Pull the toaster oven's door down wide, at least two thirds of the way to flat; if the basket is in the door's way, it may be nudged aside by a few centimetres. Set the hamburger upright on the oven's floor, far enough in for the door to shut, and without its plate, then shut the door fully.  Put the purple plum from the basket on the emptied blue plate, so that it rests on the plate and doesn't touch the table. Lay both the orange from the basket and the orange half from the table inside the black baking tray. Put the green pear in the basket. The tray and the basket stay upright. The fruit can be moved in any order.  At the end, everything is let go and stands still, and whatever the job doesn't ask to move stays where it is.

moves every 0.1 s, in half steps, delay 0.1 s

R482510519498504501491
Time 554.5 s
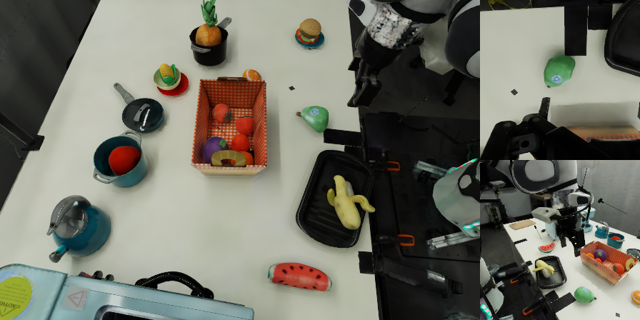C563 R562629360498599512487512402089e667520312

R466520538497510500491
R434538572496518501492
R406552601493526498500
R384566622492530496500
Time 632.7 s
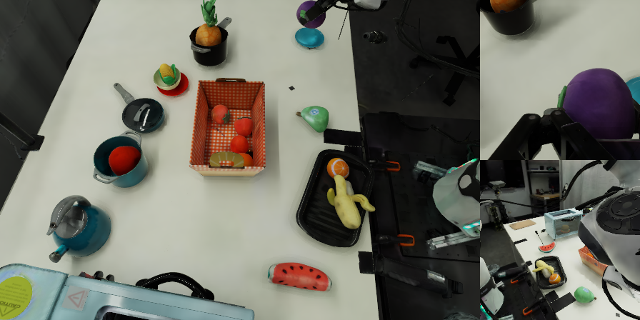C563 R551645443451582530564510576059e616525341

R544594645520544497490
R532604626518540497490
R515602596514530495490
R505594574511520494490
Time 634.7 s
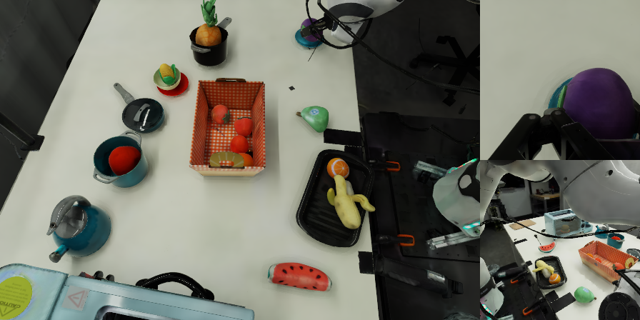C563 R559679466462578550581503558059e594549359

hold
R502496499
R502496499
R502496499
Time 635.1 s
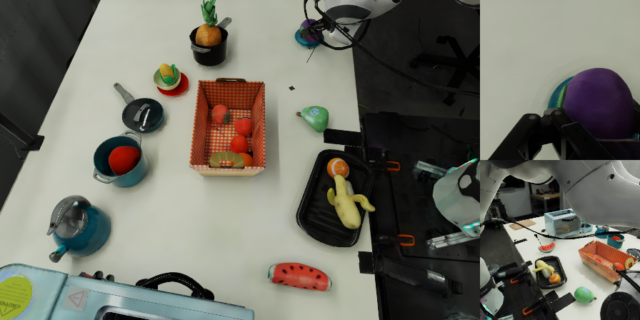C563 R560679466463578550582502558059e593550359

R502496499
R500496497
R500496497
R500496497
R500496497
R500496497
R500496497
R500496497
R500496497
R500496497
R500496497
R500496497500500503524
R500496497500500503524
R500498497498500501524
R500498497498500501518
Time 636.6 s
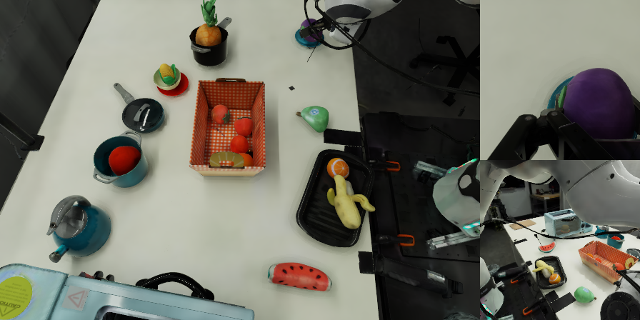C563 R560679466463578551582502558077e593550359

R501500494498500501505
R501500494
R498502494
R499502496
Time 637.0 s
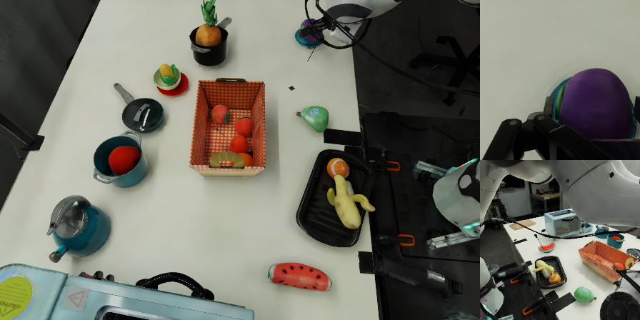C563 R560678466463578551582502557082e593550359

R498502497
hold
hold
hold
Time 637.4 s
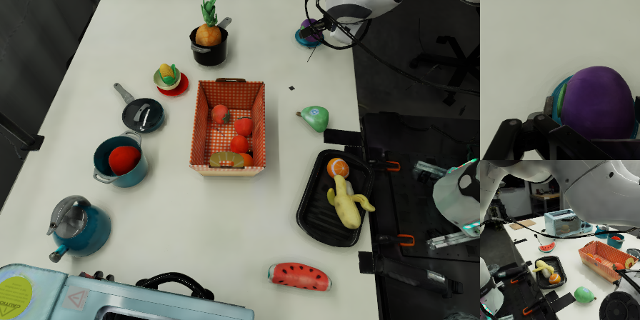C563 R560678466462578550582503557082e595548358

R510478487
R520456473
R532416443499490498500
R543384417498482494500
R539368398494468489500
R527388407493468490500
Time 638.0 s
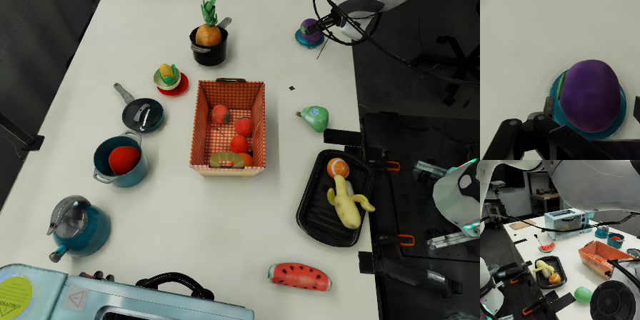C563 R564667459461580546577501563082e602539353

R519396406492462489500
R516426425493468490500
R509434416490462487500
R503452428492468489500
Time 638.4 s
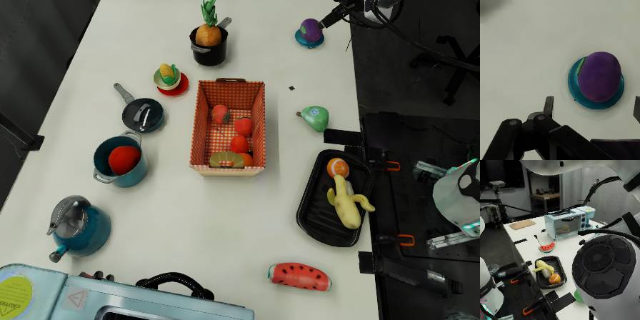C563 R566653447458583535564500577082e616526344

R497444417490462487500
R499452433493468490500
R484444409490458487500
R471438389488448484500
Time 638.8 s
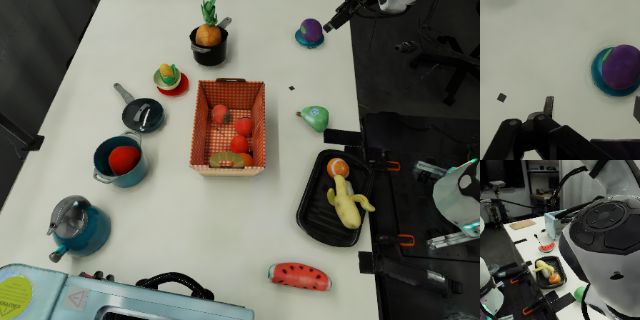C563 R565646436458588523548500588082e626521336

R449442366486438481500
R434446352484434479500
R419464353487434480500
R409480356487434480500
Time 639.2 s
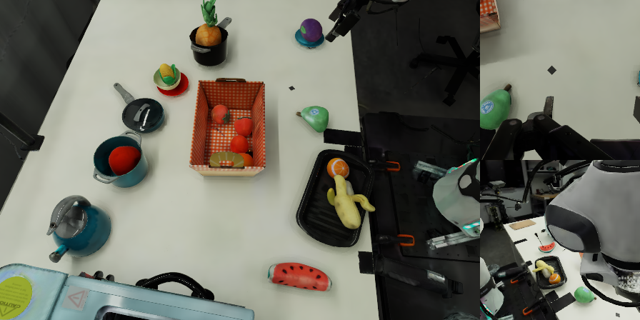C563 R557639413464593500515505599082e635518329

R401494362488434477500
R397500370488434477500
R390500377489434476500
R388504384489434476500
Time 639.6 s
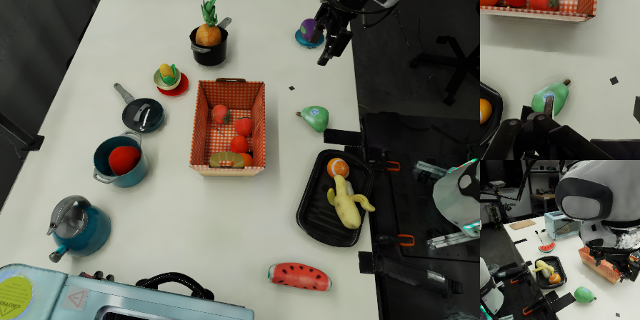C563 R545637388476595482482514597082e635518326

R384512389489432476500
R379520393489432476500
R371528399489430476500
R363536401489430476500
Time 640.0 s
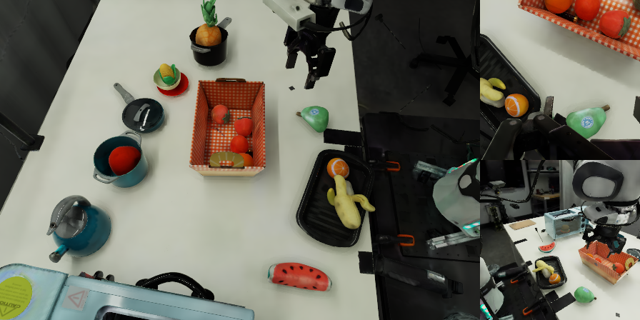C563 R532635366494595470454524585082e625520327

R352546414488428474500
R342558424488424474500
R337572447487424472500
R332584466487424472500
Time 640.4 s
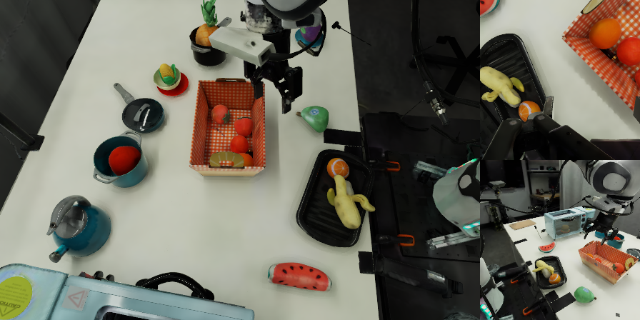C563 R515637349517592466431536562082e605528329

R346598486486432475500
R362608496489440478500
R400608500492458486500
R434600499497474492500
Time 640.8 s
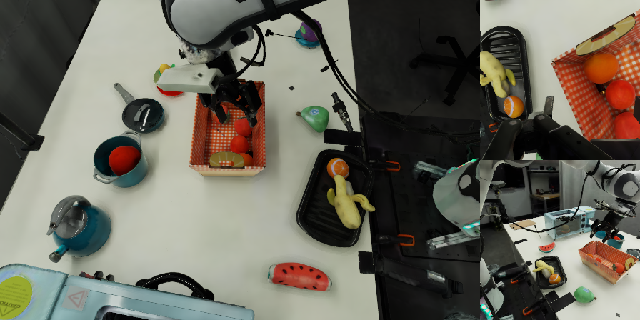C563 R499647345537587467421548538082e584545333

R458572501500484497500
R475542504502490499500
R480520503503492500500
R482514503503492500500
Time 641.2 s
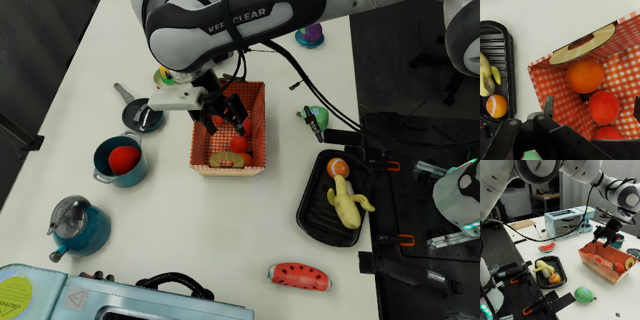C563 R496654345539586467420549535082e577554335

R484516502503492500500
R487520502502492499500
R486522501502494499500
R488522501
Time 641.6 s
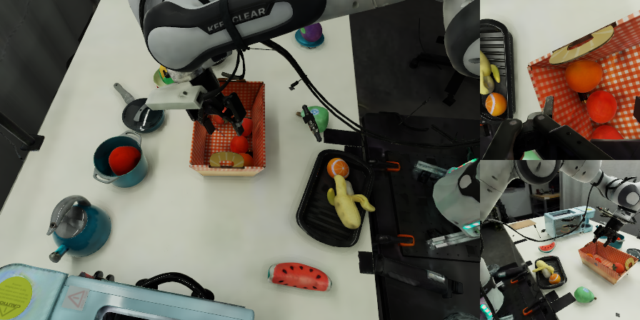C563 R495654345540586469419549533082e576555334

R490518503
R494510505
R499500506
R501494504
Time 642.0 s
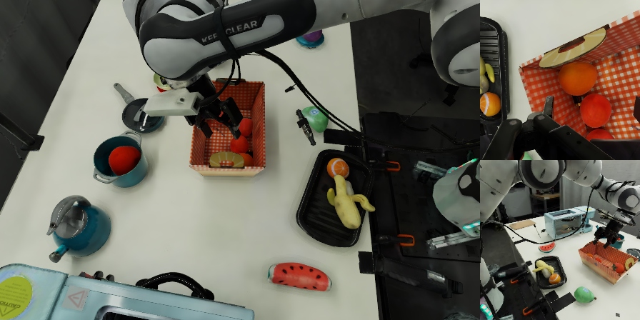C563 R494657345541586470419549532082e574558334

R501492502
R503492498
R505496496
R505496496
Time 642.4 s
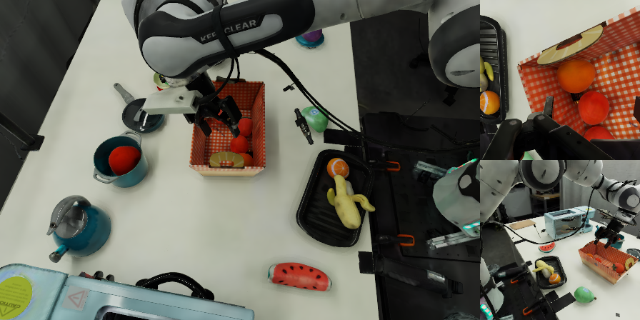C563 R493657345540586470419549532082e574558334

R505496496
R505496496
R505496496
R505496496
R505496496
R506496498
R506498498
R505498496
R503500498
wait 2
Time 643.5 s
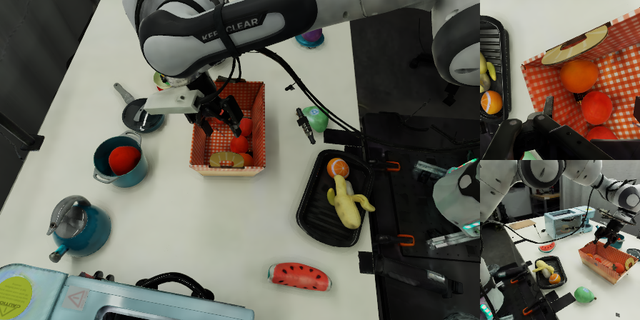C563 R494656345541586470419550532082e575558334

R496502501
R496502501
R494502499
R507526492494498505488
R518550484488496507488
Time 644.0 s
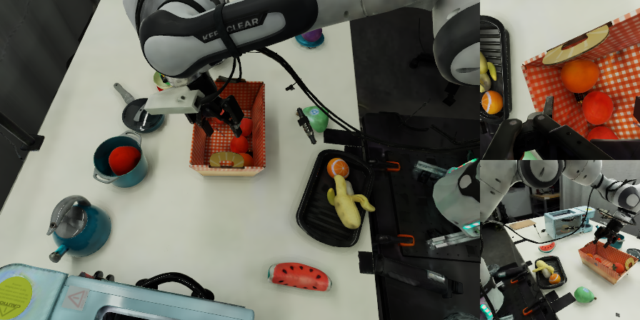C563 R494657345540586470419549532082e575557334

R530574473485496506488
R538584464485498506500
R541582459488500504500
R542576456491500504500
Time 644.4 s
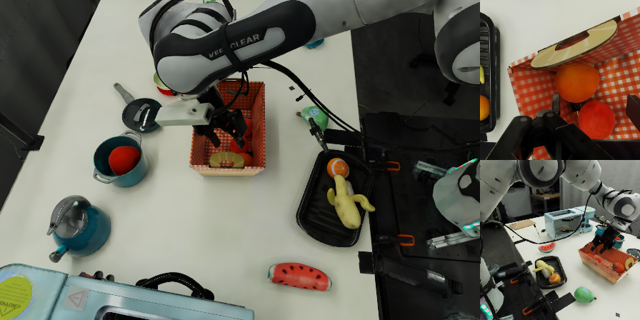C563 R499669343539586467417548528070e575557334

R533558458492500503500
R525542464494500502500
R514518472
R503504480
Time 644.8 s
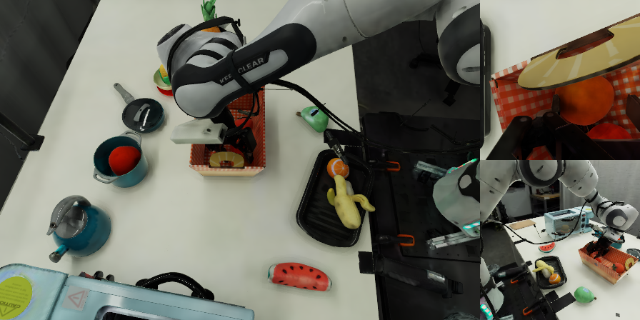C563 R504678339540586467417549527070e575556333

R496496485495502504500
R495496486495502504500
R495496486495502504500
R495496486494502502500
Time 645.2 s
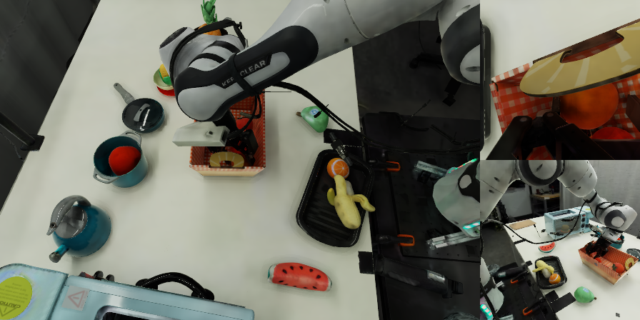C563 R504678338539586466417549528070e575556333

R496496488
R497498492
hold
hold
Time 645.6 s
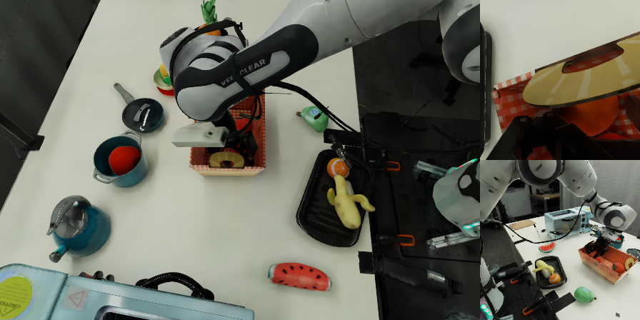C563 R503678337538585465417548527070e575555333

hold
hold
hold
hold
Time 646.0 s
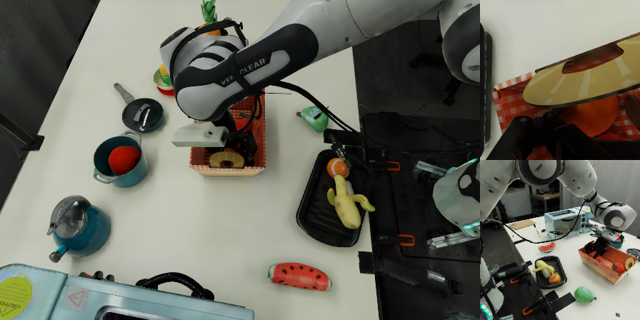C563 R503678337538585464417548527070e576555333

hold
hold
hold
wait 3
R500500500500498500460
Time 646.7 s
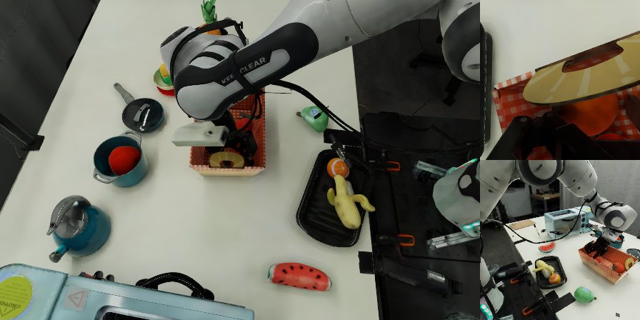C563 R503678337538585464417548527070e576555333

R500500500500498500460
R500500500500500500460
R498502501501500502460
R498502501501500502460
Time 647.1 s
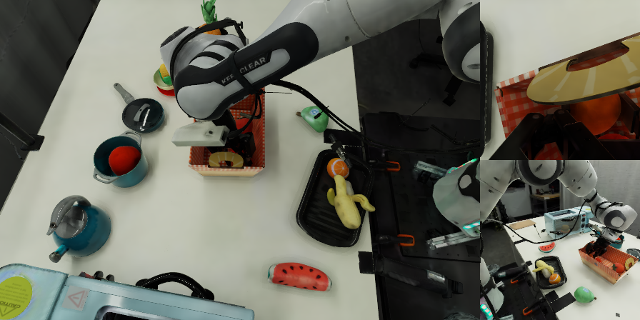C563 R504678337538585464417549527054e576555333

R498502501501500502460
hold
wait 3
R502474506
R506446511
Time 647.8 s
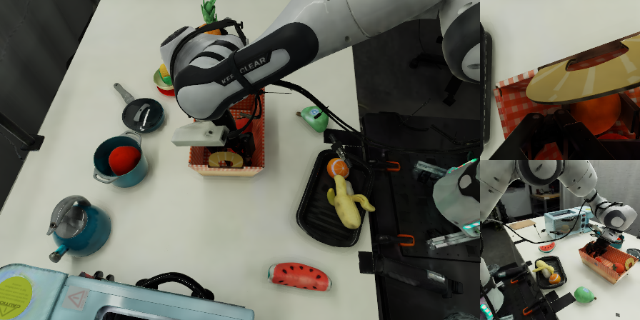C563 R503678337538585464417548527054e576554333

R510396520
R518354527
R524338529500490500490
R524342529501482502490
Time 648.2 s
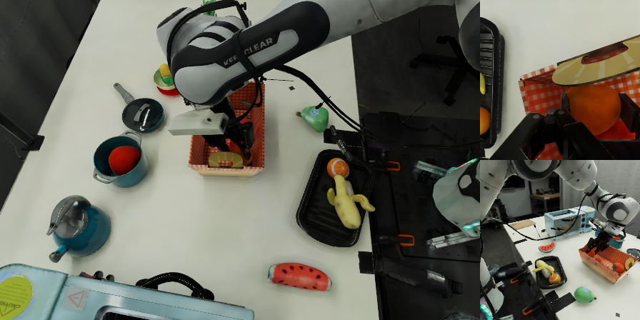C563 R503663339536586464416547526054e580549333

R529384518500460507490
R534428509501442512490
R547464492501430514490
R559482475499424516490
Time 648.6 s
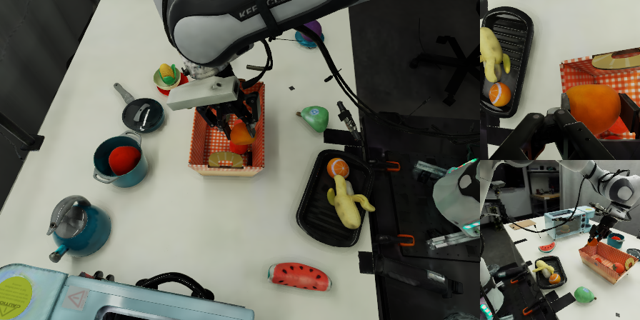C563 R505647340537588469408540505054e588540331

R576490461502424519490
R590488450501422522490
R605486443502422523490
R613486440502422523490
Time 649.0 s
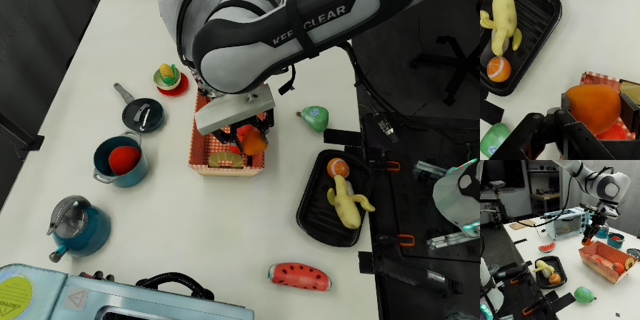C563 R513647331536591480410529468054e596533326

R609490445502422523490
R602496453502422523490
R593504460501422524490
R585510463502424526490
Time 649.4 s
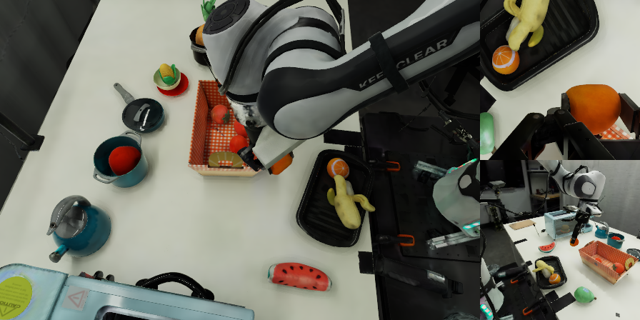C563 R527647321530595490426517435053e611524320

R578516467502424526490
R573520467502422526490
R569526465501422524490
R565530466499422526490
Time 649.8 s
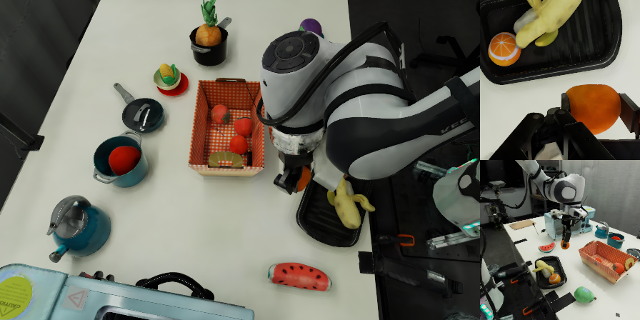C563 R538652314520598497454506412053e623519316

R559536468499422526490
R554538469499424526490
R545536473500430523490
R536532478500438523490
